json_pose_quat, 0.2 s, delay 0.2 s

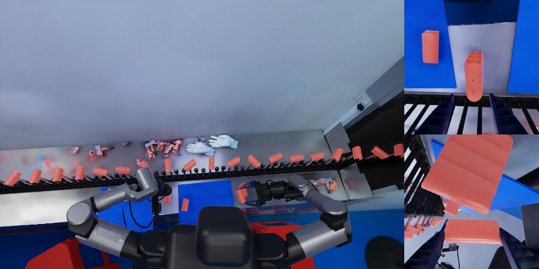R 261 -189 133, -6 85 -53, -87 -30 -38, 76. L 260 254 146, 1 -8 -100, -8 99 -8, 49. Camera 58 26 1291, 45 2 -89, 2 -100 -1
{"right": {"position": [0.261, -0.189, 0.133], "rotation": [0.404, -0.761, 0.432, 0.268], "gripper": 0.076}, "left": {"position": [0.260, 0.254, 0.146], "rotation": [0.001, -0.043, 0.998, -0.040], "gripper": 0.049}}

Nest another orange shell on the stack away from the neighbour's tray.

{"right": {"position": [0.297, -0.214, 0.140], "rotation": [0.356, -0.657, 0.583, 0.320], "gripper": 0.065}, "left": {"gripper": 0.050}}
